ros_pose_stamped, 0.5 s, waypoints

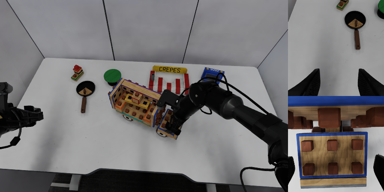R 319 -95 113, 11 24 -97, 92 -40 1, 98. L 237 347 251, 63 11 -77, 17 -99 -1, 46. Camera 20 -8 695, 56 4 -83, 7 -100 0
right_pose: {position: {x: 0.3189, y: -0.0953, z: 0.1133}, orientation: {x: -0.829, y: -0.543, z: -0.111, w: 0.069}}
right_gripper: {position: 0.0984}
left_pose: {position: {x: 0.2370, y: 0.3467, z: 0.2513}, orientation: {x: -0.938, y: -0.079, z: -0.337, w: 0.032}}
left_gripper: {position: 0.0464}

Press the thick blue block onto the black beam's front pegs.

right_pose: {position: {x: 0.3682, y: -0.1435, z: 0.1412}, orientation: {x: -0.894, y: -0.407, z: -0.183, w: 0.046}}
right_gripper: {position: 0.0897}
left_pose: {position: {x: 0.2363, y: 0.3468, z: 0.2508}, orientation: {x: -0.938, y: -0.079, z: -0.336, w: 0.032}}
left_gripper: {position: 0.0476}
